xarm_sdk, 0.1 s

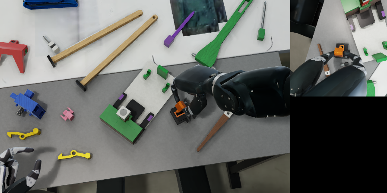R 410 -86 96, -31 14 -94, 88 42 -22, 20, tips 20 94 172, 21 134 189, 2 93 123, -16 98 125, -34 101 121. L 319 249 158, 46 -88 -7, 76 36 54, 22, tips 12 93 169, 14 137 180, 20 94 118, 37 92 111, 53 94 119. Camera 182 26 1018, 27 -3 -96, -11 -99 0
right.set_servo_cartesian([410.1, -85.5, 96.3, -166.8, -14.8, 112.0])
right.set_gripper_position(192)
right.move_thumb(19.7, 94.4, 171.8)
right.move_index(20.7, 134.4, 188.9)
right.move_middle(1.7, 92.9, 122.9)
right.move_ring(-16.2, 98.4, 124.6)
right.move_little(-34.2, 100.8, 120.9)
left.set_servo_cartesian([318.7, 249.1, 157.5, 97.8, 57.2, 34.3])
left.set_gripper_position(212)
left.move_thumb(11.5, 92.9, 168.6)
left.move_index(13.6, 136.6, 180.1)
left.move_middle(20.0, 93.8, 117.8)
left.move_ring(37.0, 92.0, 110.6)
left.move_little(53.1, 93.9, 118.6)

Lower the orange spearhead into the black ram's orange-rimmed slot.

right.set_servo_cartesian([408.0, -88.9, 85.3, -166.3, -14.6, 112.0])
right.set_gripper_position(0)
right.move_thumb(19.8, 94.2, 171.9)
right.move_index(20.6, 134.2, 188.8)
right.move_ring(-16.2, 98.4, 124.5)
left.set_servo_cartesian([318.7, 249.1, 157.4, 97.8, 57.2, 34.3])
left.set_gripper_position(253)
left.move_thumb(11.5, 93.0, 168.5)
left.move_index(13.6, 136.0, 179.9)
